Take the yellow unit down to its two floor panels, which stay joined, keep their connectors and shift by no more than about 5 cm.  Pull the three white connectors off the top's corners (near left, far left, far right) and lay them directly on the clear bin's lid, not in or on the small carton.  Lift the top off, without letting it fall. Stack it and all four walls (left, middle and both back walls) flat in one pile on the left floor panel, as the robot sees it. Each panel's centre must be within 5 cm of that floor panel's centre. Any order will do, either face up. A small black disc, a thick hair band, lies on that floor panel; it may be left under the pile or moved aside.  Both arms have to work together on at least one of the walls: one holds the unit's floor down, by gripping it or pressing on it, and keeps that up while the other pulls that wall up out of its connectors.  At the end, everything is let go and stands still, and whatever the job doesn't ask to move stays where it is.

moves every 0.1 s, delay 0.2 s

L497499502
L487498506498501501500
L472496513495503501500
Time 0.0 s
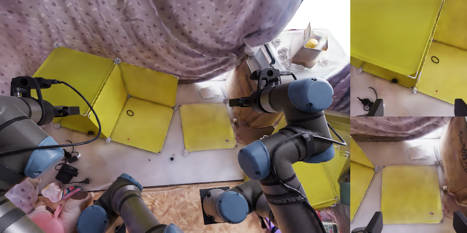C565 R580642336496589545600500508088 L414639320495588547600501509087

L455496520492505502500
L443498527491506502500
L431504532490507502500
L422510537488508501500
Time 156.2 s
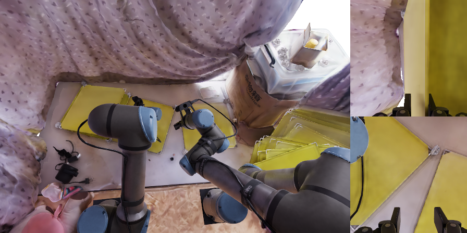C565 R527719345481592534588500548046 L420742373411538524537592490027

L503513499498500490512
L502510500498500492511
L503505499498500491500
L505503499498500490500
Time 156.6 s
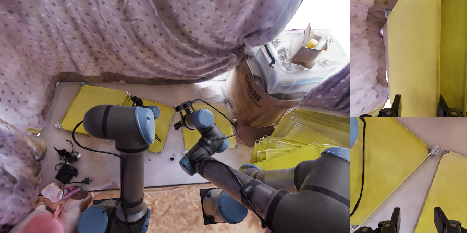C565 R527719345481592534588500548046 L421747373416549523548587487046

L507504499497500487500
L507505499497500487500
L508504498497500488500
L509503497497500488500
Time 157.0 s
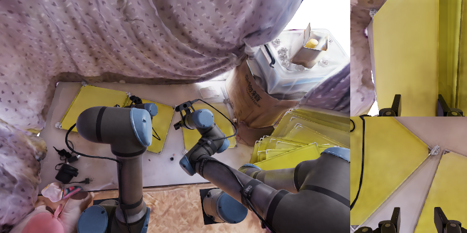C565 R527719345481592534588500548046 L423749372423561521559579484046

L512499497497500490500
L513496497498500492500
L513495497499500495500
L511478497
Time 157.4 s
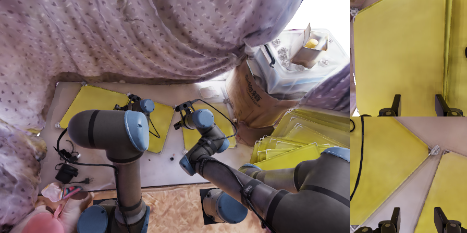C565 R527719345481592534588500548046 L427750371433572518569570481046

L509460498
L507442496
L507438494
L506435491
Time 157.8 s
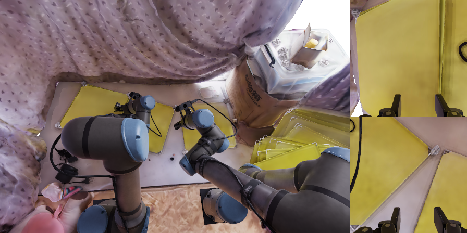C565 R527719345481592534588500548046 L430741370435574518571567480046

L506435490
L505435489
L505435489
L505438489
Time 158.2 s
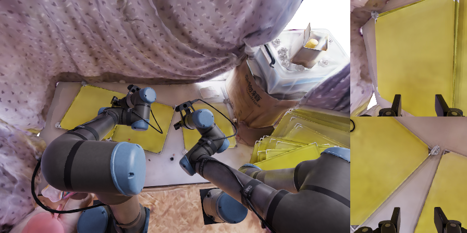C565 R527719345481592534588500548046 L432718366435574518571567480046

L504440490
L504453492
L503464494
L502482497
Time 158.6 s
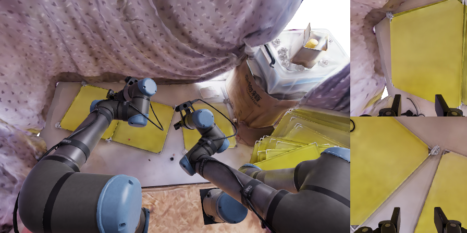C565 R527719345481592534588500548046 L434697362435574518571567480046

L500491499
hold
hold
hold
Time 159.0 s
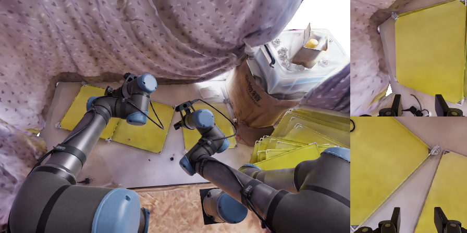C565 R527719345481592534588500548046 L435690361435574518571567480046

hold
hold
hold
hold
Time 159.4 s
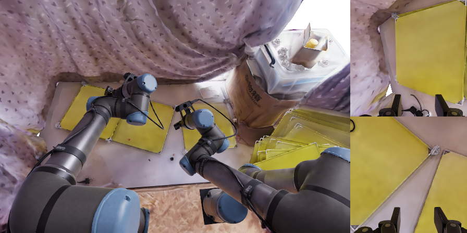C565 R527719345481592534588500548046 L435690361435574518571567480046

hold
hold
hold
hold
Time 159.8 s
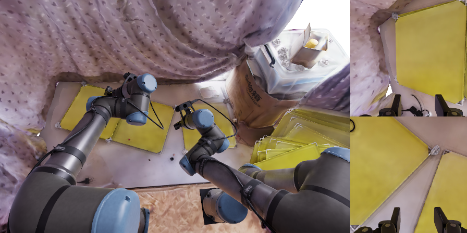C565 R527719345481592534588500548046 L435690361435574518571567480046

hold
hold
hold
hold
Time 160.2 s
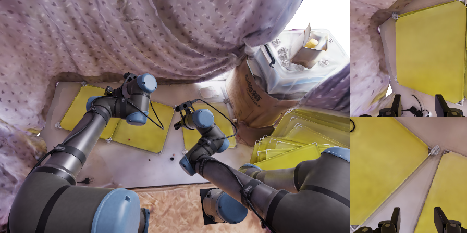C565 R527719345481592534588500548046 L434690361435574518571567480046

done
